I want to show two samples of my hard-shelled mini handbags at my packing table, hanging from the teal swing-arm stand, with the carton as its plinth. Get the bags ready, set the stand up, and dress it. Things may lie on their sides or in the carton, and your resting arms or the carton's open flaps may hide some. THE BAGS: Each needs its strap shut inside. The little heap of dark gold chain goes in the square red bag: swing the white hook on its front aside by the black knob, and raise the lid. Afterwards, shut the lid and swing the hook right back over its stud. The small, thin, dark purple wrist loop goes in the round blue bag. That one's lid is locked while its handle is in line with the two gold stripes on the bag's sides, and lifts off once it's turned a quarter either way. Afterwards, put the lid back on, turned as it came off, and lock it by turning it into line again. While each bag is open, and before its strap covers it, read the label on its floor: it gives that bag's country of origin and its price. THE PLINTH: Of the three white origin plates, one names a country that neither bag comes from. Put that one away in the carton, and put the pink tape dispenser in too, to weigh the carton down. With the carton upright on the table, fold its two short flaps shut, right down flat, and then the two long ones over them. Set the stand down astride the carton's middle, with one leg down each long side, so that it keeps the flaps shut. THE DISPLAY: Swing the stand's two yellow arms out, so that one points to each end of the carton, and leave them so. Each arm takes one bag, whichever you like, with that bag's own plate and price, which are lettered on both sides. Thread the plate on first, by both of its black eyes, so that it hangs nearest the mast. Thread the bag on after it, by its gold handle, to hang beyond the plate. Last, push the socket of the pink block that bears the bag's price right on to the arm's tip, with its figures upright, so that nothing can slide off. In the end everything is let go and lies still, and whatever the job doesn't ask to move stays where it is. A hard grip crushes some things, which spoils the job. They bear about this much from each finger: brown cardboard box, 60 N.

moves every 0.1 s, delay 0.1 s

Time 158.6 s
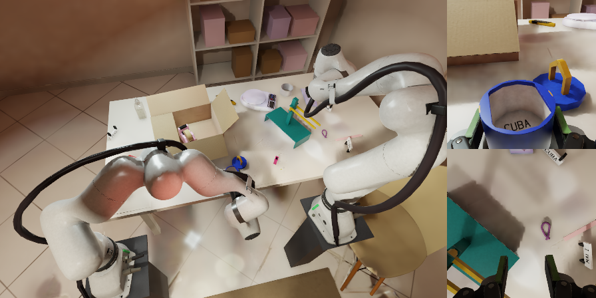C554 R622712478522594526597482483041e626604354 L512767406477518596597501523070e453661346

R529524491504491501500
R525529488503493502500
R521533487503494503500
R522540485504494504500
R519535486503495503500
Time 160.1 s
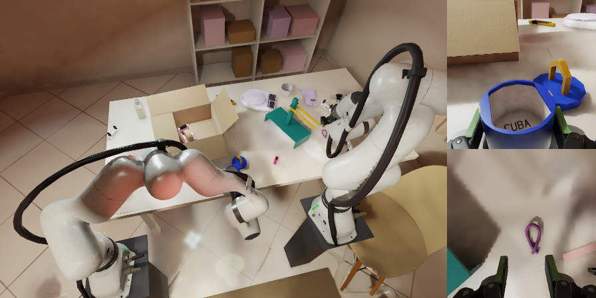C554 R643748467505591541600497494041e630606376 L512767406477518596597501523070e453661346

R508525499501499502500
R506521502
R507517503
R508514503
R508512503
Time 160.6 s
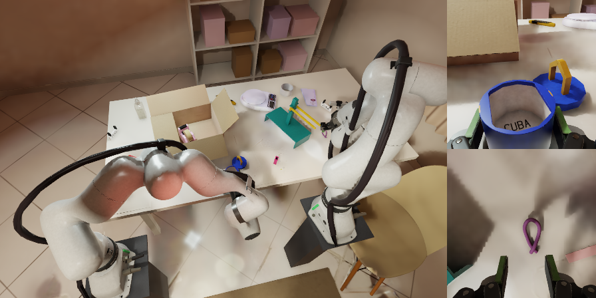C554 R644756466502591541600500495041e630610387 L512767406477518596597501523070e453661346

R508511502
R508511502502499499500
R508509502
R507507502
R506504502
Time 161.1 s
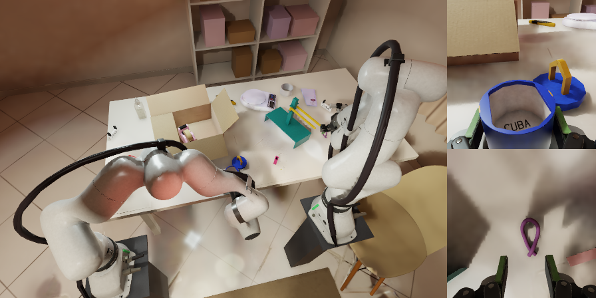C554 R645760466502591541600501495041e630612393 L512767406477518596597501523070e453661346

R505501503
R505500503
R505499502
R503499501
hold
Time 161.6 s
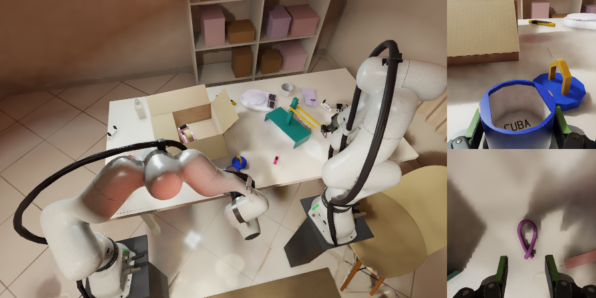C554 R646761467502591542600500495041e630613394 L512767406477518596597501523070e453661346

hold
hold
hold
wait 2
R501508499500498501500
R503514499500497501500
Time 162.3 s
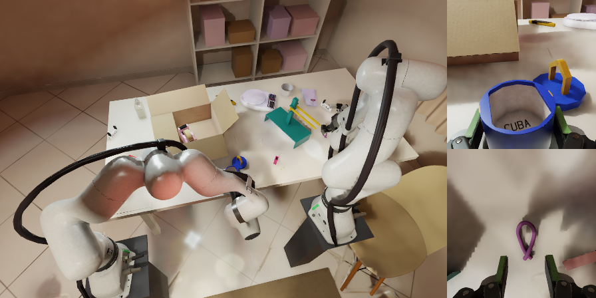C554 R647761467503591542600499496041e630614395 L512767406477518596597501523070e453661345

R504519499500495501500
R505518500499495500500
R505517503500496500500
R503514506
R502512506
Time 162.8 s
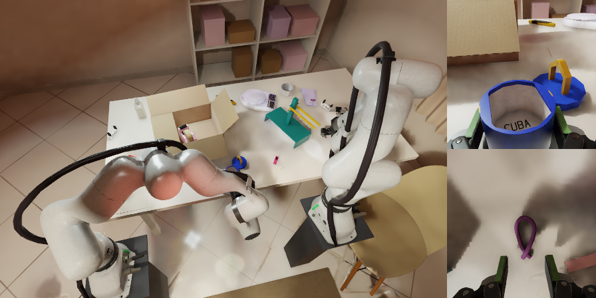C554 R647766466501591542600499499041e631617401 L512767406477518596597501523070e453661345

R502512506
R502512507
R501512507e509509511
R501509507e509507508
R500506506
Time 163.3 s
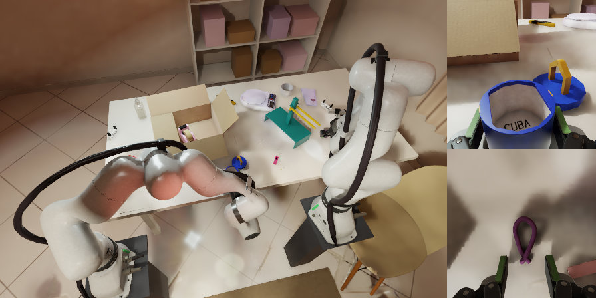C554 R647770466501591542600499500041e631620405 L512767406477518596597501523070e453661345

R501502505
R502501505
R502500505
R501500505
R501500504
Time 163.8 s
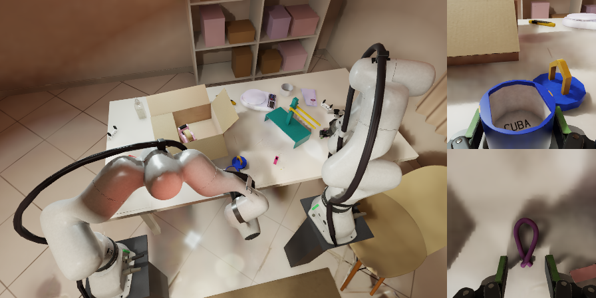C554 R647771467501591542600499500041e632621407 L512767406477518596597501523070e453661345

R501501502
hold
hold
hold
hold
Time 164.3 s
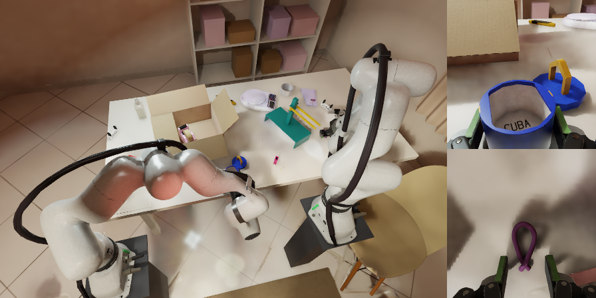C554 R648771468500590543600500500041e633621407 L512767406477518596597501523070e453661345

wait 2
R500499500499500500460
R500499500499500500460
R500499499499500500461
R499500499499500500471
R499500499499500500481
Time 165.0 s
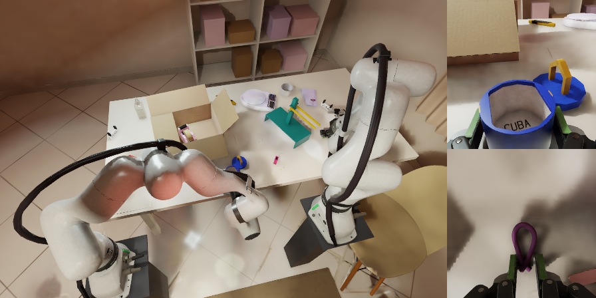C554 R648771468500590543600500500017e633621407 L512767406477518596597501523070e453661345

R500500499499500500485
R500500499499500500485
R500500499499500500485
hold
hold
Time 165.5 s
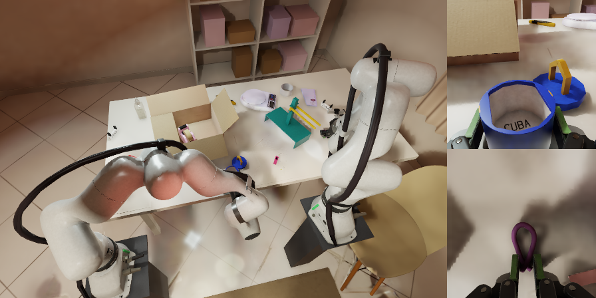C554 R648771468500590543600499501014e633621407 L512767406477518596597501523070e453661345

hold
hold
hold
hold
hold
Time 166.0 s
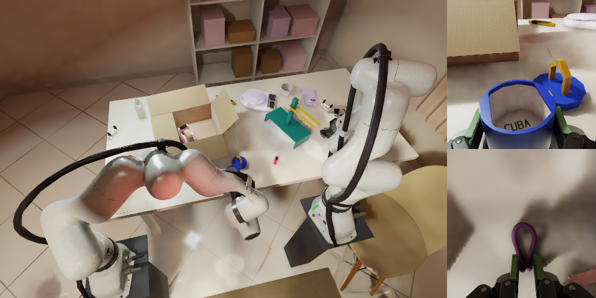C554 R648771468500591542600499501014e633621406 L512767406477518596597501523070e453661345

hold
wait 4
R498479499
R497459498500499499490
R490438499498494494490
R484421499498490489490
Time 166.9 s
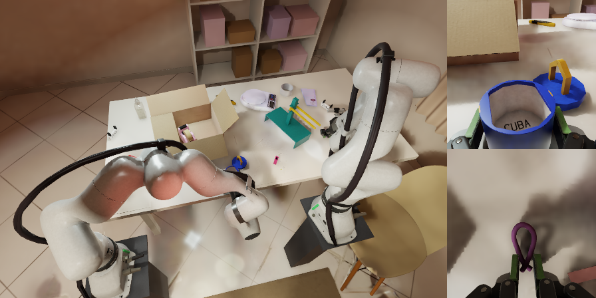C554 R647768468500592540600499502014e633618401 L512767406477518596597501523070e453661345

R476413497497486485490
R477432495498489489490
R471434493497487488490
R469437491495485488490
R468432492493482485490
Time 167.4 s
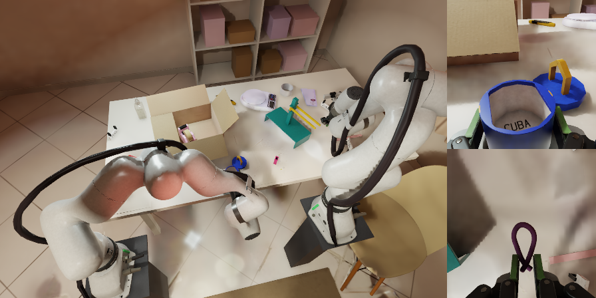C554 R643744468512593535597482515014e629605369 L512767406477518596597501523070e453661345

R463426494492480485490
R459423495491479486490
R453425493489480487490
R447430490486480488490
R445447487486483492490
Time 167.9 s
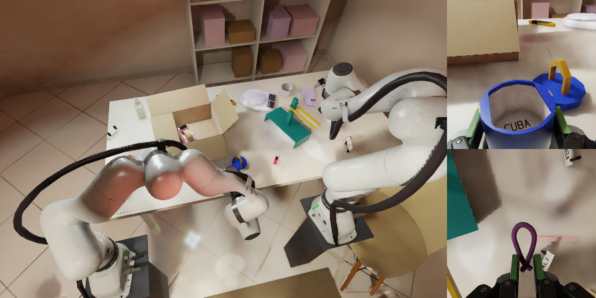C554 R633718464526593526586465538014e629605344 L512767406477518596597501523070e453661345

R444462487486486495490
R445474487486489497490
R456486492489492499490
R454493491489494501490
R452499488488495502490
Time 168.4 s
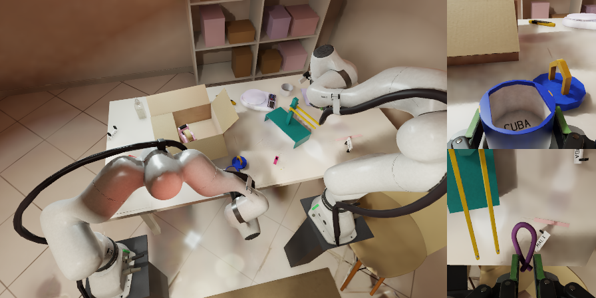C554 R618703457534593516577463552014e630606338 L512767406477518596597501523070e453661345

R446503485487496502490
R452504490489496503490
R450509490490498503490
R449513488490500504490
R445517484489502504490
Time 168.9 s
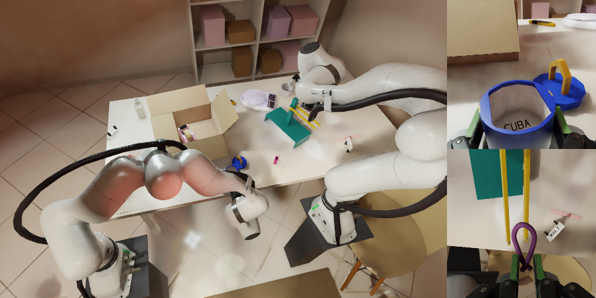C554 R607702450535593506576468557014e629606340 L512767406477518596597501523070e453661345

R451515488491502504490
R450517487491503504490
R449519486491504505490
R445521482490505505490
R452518486491504504490
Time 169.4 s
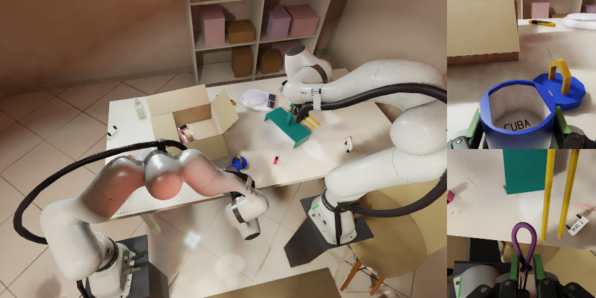C554 R594707443534594496579474556014e626605346 L512767406477518596597501523070e453661345

R451519485491504504490
R449520484491505504490
R445522481490506504490
R452519485492504504490
R451520484492504504490
